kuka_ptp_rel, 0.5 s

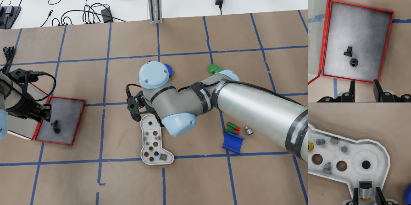R joints 117 -65 105 -130 -91 -80, 459 5 57, 0 0 -100, 96 29 0, 27. L joints -68 -87 -123 -60 90 21, 441 404 152, 0 0 -100, 1 -100 0, 30. Camera 171 -12 823, 42 4 -91, -3 -100 -6

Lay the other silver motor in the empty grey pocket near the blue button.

R: PTP_REL {A1 -8.11, A2 -3.45, A3 4.58, A4 1.67, A5 -1.70, A6 11.13}
R: GRIP(26.9)
